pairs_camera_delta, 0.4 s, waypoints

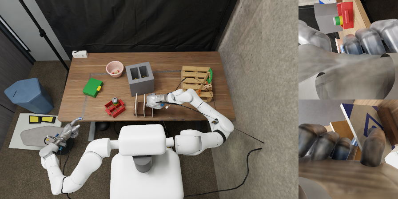R 25 28 1364, -1 -5 100, 99 11 1, 22, tips -46 -153 217, -47 -195 219, -19 -163 137, 2 -167 131, 22 -172 125. L -498 180 1289, 96 -28 6, -16 -35 92, 91, tips -54 115 214, -58 225 215, -11 152 136, 10 155 132, 31 158 127. Camera 1350, -1 -46 -89

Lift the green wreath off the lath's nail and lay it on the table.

R: position x=+0 y=-14 z=-27 rotation rx=+0.0 ry=+0.1 rz=+0.1 grip=+2 thumb thumb_x=+0 thumb_y=+0 thumb_z=+0 index index_x=+0 index_y=+1 index_z=+0 ring ring_x=+0 ring_y=+0 ring_z=+0 | L: position x=+0 y=+0 z=+0 grip=+1 thumb thumb_x=+0 thumb_y=+0 thumb_z=+0 index index_x=+0 index_y=+0 index_z=+0
